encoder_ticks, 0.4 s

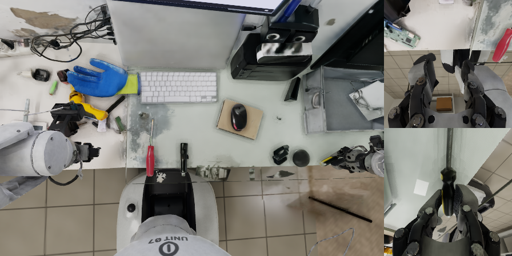R joints -103 26 55 -78 76 21 41, 255 -643 13, 6 3 -100, -92 -38 -6, 19. L joints -68 -55 72 -127 -71 29 -33, 299 228 128, 0 -4 -100, 0 -100 4, 40. Camera 303 1 757, 10 -12 -99, -2 -99 12
881,2346,2673,1162,2908,2285,2513,19,1280,1419,2867,604,1244,2376,1670,40

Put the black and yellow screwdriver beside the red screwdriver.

900,2364,2652,1153,2915,2282,2522,0,1280,1419,2867,604,1244,2376,1670,41
